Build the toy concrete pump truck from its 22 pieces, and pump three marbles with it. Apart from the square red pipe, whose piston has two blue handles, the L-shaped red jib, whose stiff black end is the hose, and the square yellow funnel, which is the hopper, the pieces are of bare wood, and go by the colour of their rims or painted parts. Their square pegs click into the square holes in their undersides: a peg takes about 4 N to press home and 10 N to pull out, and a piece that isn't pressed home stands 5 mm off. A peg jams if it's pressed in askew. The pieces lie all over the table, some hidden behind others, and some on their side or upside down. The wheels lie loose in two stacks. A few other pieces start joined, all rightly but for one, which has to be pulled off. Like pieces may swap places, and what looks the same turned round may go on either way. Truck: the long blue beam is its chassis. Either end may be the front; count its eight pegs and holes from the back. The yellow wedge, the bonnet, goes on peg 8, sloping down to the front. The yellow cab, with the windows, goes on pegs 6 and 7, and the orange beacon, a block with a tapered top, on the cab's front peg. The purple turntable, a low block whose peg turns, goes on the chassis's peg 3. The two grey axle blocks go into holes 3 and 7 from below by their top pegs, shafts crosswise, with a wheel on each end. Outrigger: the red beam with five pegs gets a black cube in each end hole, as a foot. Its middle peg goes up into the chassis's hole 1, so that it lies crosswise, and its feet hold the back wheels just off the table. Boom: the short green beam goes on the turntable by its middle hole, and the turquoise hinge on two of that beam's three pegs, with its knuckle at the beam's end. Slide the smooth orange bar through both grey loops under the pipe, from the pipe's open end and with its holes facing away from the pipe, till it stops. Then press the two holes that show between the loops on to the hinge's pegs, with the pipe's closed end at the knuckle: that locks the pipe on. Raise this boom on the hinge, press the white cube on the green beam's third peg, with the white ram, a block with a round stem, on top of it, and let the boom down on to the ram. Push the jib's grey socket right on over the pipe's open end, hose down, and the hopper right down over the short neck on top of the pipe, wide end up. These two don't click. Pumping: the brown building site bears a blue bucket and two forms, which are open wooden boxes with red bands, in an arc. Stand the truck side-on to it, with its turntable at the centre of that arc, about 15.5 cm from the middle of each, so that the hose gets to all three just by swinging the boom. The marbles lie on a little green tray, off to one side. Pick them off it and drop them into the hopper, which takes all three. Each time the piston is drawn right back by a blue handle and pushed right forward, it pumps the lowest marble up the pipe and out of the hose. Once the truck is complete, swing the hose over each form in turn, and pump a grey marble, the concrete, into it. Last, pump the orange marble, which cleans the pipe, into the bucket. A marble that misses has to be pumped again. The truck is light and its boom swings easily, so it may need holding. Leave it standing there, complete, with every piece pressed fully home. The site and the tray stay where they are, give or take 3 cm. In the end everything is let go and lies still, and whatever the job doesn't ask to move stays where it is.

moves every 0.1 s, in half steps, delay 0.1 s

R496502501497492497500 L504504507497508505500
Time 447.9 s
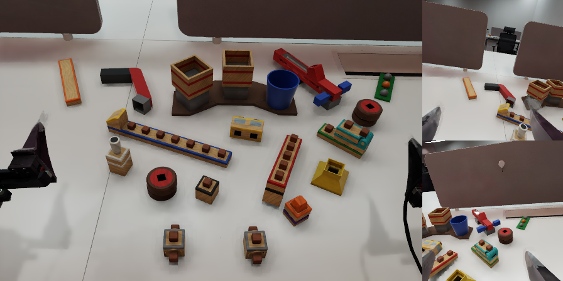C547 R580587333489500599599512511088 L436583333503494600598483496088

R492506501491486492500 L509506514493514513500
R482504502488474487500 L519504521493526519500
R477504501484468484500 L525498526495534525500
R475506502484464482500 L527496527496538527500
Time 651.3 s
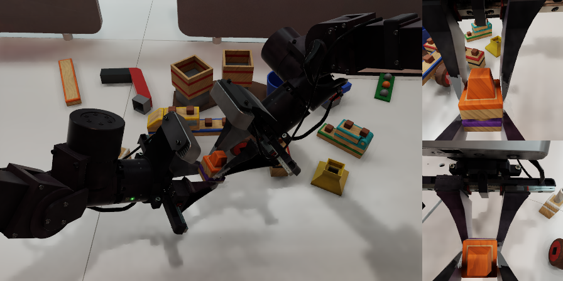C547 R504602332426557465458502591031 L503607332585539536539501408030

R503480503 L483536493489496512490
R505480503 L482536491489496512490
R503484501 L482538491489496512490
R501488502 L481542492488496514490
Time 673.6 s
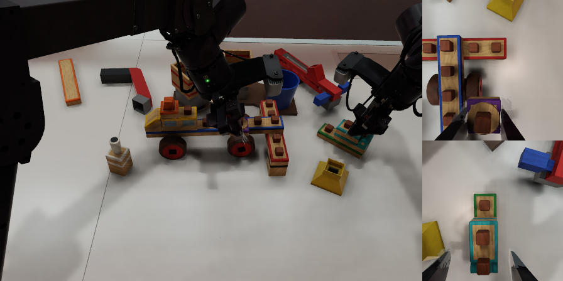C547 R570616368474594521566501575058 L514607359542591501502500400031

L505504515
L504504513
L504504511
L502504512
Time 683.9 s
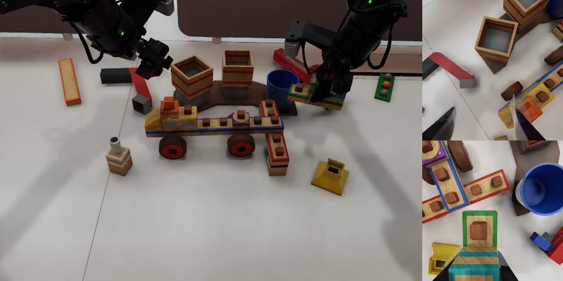C547 R548603375471595508532502595032 L474591380526583550582508444057

R449482504501472502490 L460504519508474498500
R444486497499472503490 L457508522510472497500
R437484505499470503490 L453518523511468494500
R444488503501476502490 L457516522510472497500
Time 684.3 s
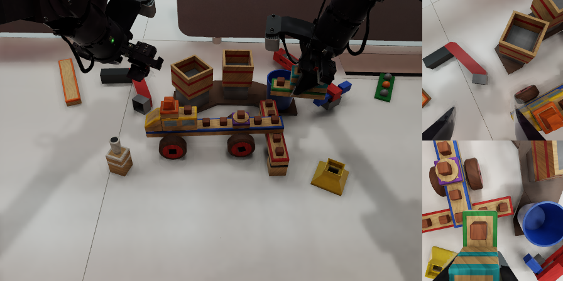C547 R536601378471596501511502599032 L464597382516581556592508462057

R440498490499480503490 L453518525511470496500
R432498497499484504490 L448526527511466496500
R441500498499488504490 L454524521510470497500
R441512485497492503490 L451524524510468497500
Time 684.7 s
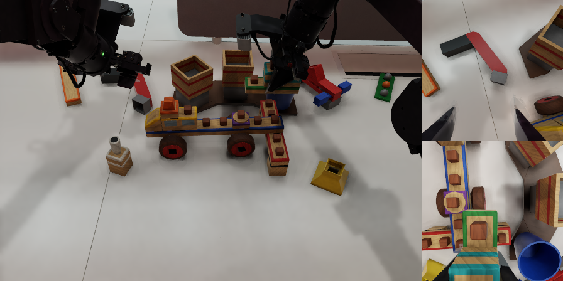C547 R526602378471596499501502600032 L457601385508579561597507477057

R435514487 L447534525511466496500
R443510493 L453530523510470497500
R467502496 L449528525510468497500
R490494503 L443532526511466496500
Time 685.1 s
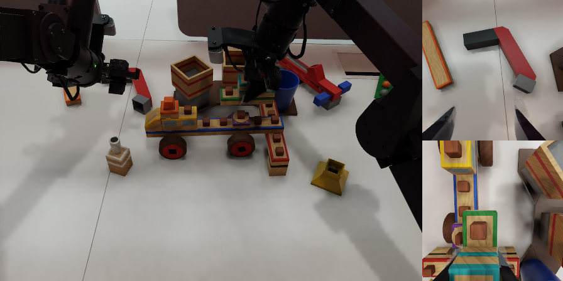C547 R516605375471596497499503600032 L449608388499576565600506495057

R500492506 L452528520508470498500
R497494503 L454526521508470498500
R494494502 L453526523510470497500
R494494502 L452530520510472499500
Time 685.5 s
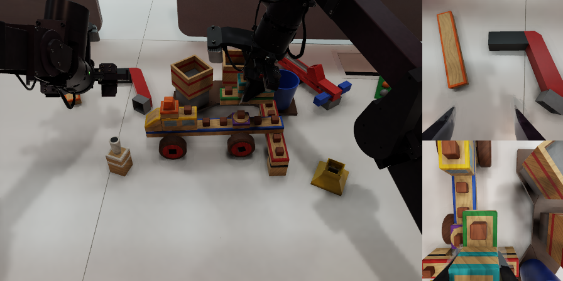C547 R517605376471596497500503600032 L441615391488575566599503514057

R494494502 L466514513506480500500
R494494502 L473508513506484500500
R496496501 L473510513506484500500
R496498501 L471512514506484500500
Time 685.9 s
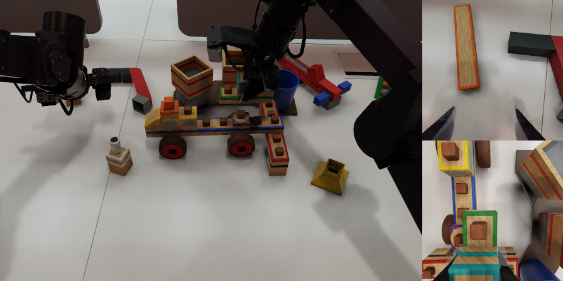C547 R517604376470595498500502600032 L436619392482574565597502524057

L474508510506486500500
L478506509506486500500
L480504509506488500500
L481506506504488501500
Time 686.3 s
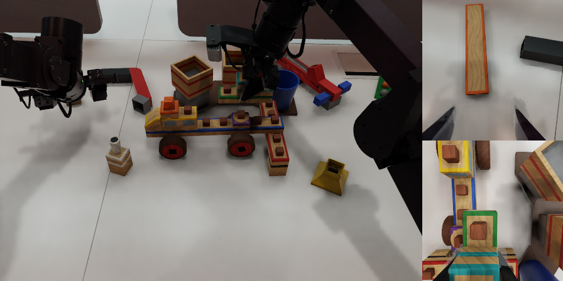C547 R517604376470595498500502600032 L433621394478573565595501530057

L479506507504488501500
L481506506504490501500
L485500507504492501500
L489498506503496503500
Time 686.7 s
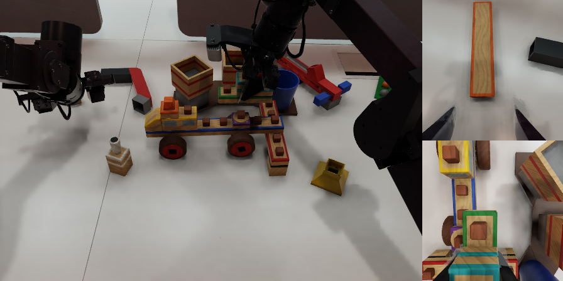C547 R517604376470595498500502600032 L431622394476572565594500534057

L491496505
L493496504
L493496504
L493496504
L494496502
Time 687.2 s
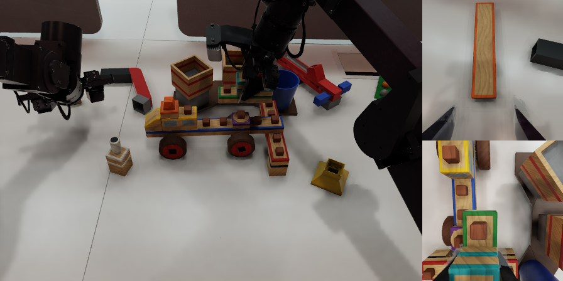C547 R517604376469595498500502600032 L430622394475572565594501535057

L496498501
hold
hold
hold
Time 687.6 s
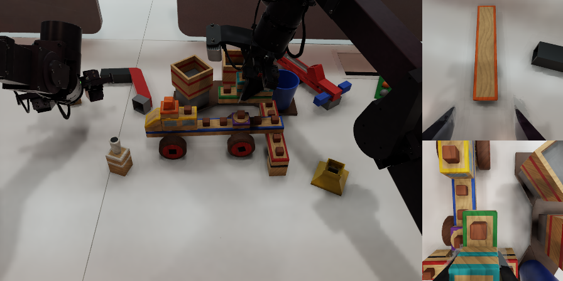C547 R517604376469595498500502600032 L430622395474571565593501536057

hold
R498502494 L493516513
R496502489 L491528524
R497502484500498500490 L491530526
R500498485 L497522522
R494488502509498503490 L499512517
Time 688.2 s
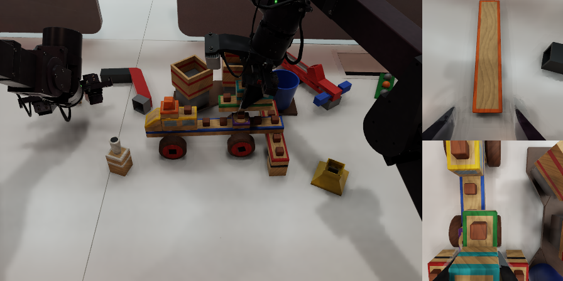C547 R517606373471595495499505600032 L428628398473571565593502537057

R495494497506498500490 L500510515
R498500486 L502506512
R498498486 L501508510
R499496490504498499490 L501508510
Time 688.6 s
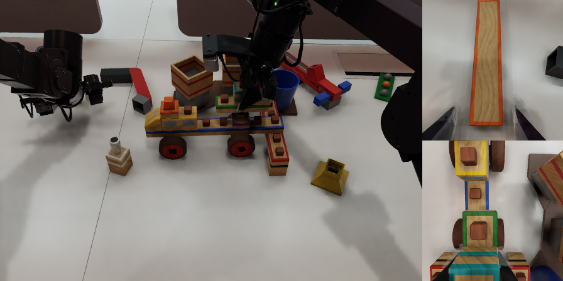C547 R515606371470595496498503600032 L427629400473571565593502537057

R502496493 L503506510
R502500493 L504502505
R500502494 L505498503
L505500503501502497460
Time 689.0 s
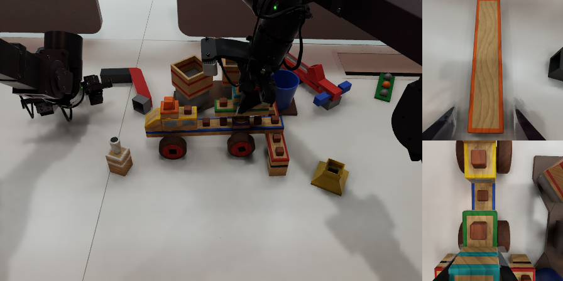C547 R515606369470595496497503600032 L427630401473571565593502537057

R502496499 L505500503501502497460
R504494501 L505500503499502498460
R505494503 L504502501499502498470
R505496503 L504502499499502498470
